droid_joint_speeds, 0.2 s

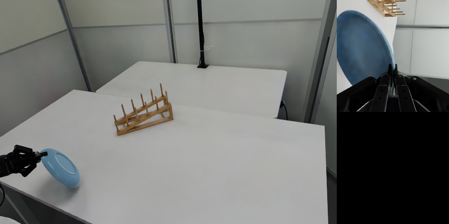R joints 16 -48 66 -166 -44 118 36, 290 174 182, 84 -51 -17, 15 -9 99, 6. Camera -11 -626 736, 69 49 -54, 50 -85 -13

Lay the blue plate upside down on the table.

[0.08, 0.12, 0.29, 0.12, 0.23, -0.23, 0.08, 0.78]
